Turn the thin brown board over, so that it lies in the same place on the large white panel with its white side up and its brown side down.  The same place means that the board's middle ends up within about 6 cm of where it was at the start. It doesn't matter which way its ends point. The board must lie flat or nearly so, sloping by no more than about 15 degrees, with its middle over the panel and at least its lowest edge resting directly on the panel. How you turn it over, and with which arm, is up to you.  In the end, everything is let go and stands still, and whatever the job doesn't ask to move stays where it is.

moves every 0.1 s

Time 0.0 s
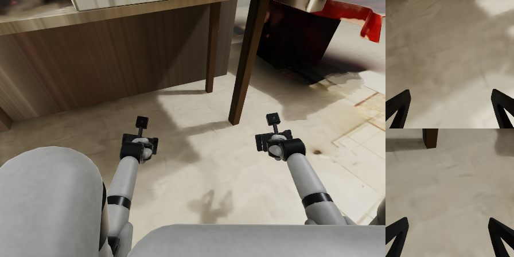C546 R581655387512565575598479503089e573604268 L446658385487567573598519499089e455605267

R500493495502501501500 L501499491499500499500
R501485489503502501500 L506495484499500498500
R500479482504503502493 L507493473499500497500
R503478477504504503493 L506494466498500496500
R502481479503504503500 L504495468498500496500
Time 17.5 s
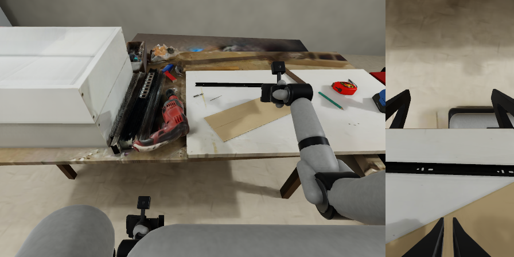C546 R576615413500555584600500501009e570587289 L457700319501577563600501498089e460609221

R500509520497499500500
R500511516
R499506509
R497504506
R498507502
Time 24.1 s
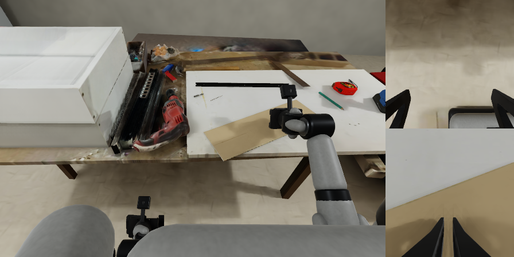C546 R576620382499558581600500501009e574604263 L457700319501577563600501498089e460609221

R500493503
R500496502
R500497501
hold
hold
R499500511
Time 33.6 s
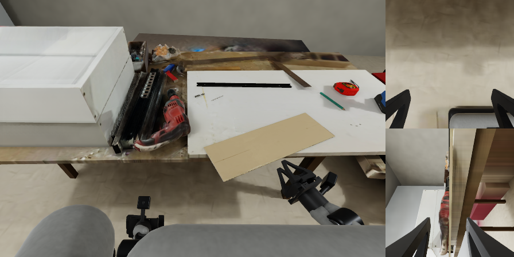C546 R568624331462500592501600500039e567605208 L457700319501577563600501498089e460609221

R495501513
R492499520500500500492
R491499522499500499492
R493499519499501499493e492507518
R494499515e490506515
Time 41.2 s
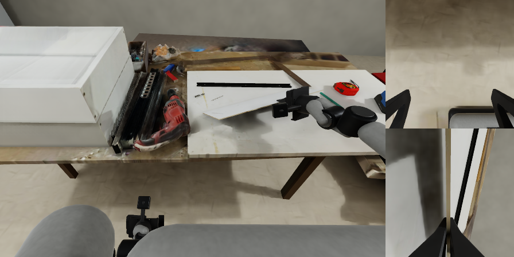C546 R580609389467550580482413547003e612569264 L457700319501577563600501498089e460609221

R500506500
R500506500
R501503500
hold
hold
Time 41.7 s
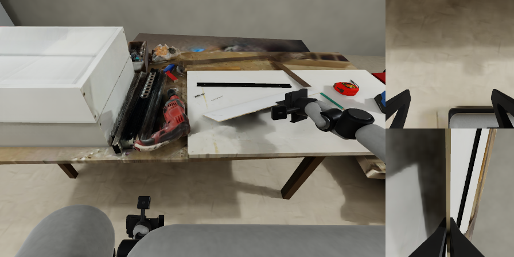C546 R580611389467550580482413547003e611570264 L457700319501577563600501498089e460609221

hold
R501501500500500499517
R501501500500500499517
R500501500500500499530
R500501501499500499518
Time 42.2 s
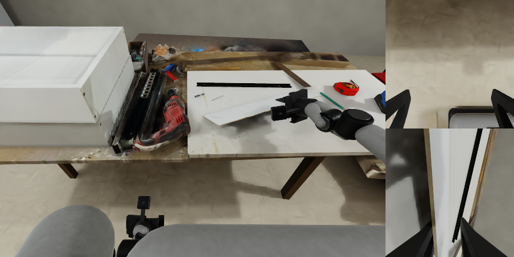C546 R580611389468550580481413546030e611570265 L457700319501577563600501498089e460609221

R501508499495500498512
R501514498491500496500
R502519496487500495505
R502520495486500494500
R506511489492500496500
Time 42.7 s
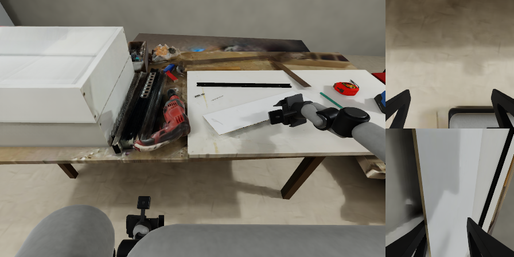C546 R581620386471565570475424560041e611568266 L457700319501577563600501498089e460609221

R508502482497500498500
R512496476500500499500
R515495473
R514477478504501501515
R510462483507501503515
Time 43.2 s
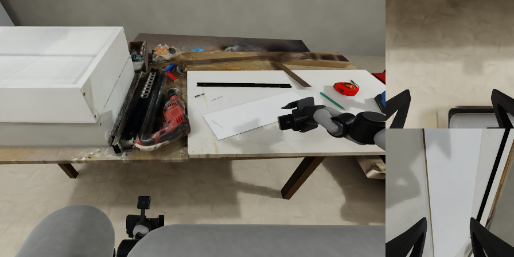C546 R584612376469562573477421557051e618559259 L457700319501577563600501498089e460609221

R508463487507501502515
R508471489505501501508
R506489492
R504500496
R502503498
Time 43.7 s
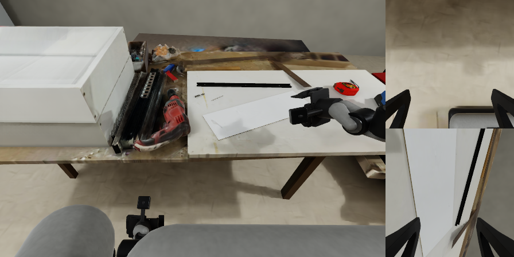C546 R586602373469556577478417551062e622547255 L457700319501577563600501498089e460609221

R501502498
hold
hold
hold
hold
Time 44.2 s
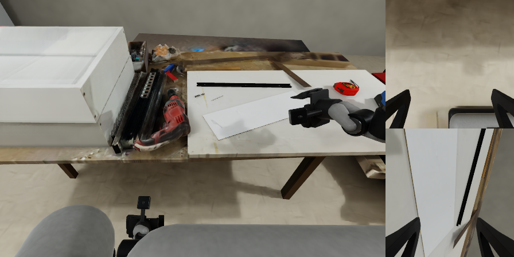C546 R586603373469556577479417552062e622548255 L457700319501577563600501498089e460609221

hold
hold
hold
hold
hold
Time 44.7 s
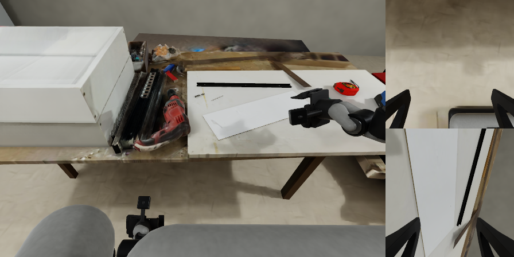C546 R586603373469556577479417552062e622547255 L457700319501577563600501498089e460609221

hold
hold
hold
hold
hold
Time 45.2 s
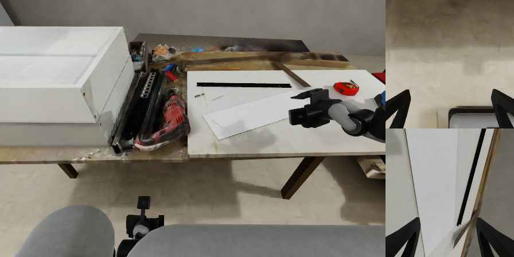C546 R586603373469556577479417552062e622547255 L457700319501577563600501498089e460609221

done
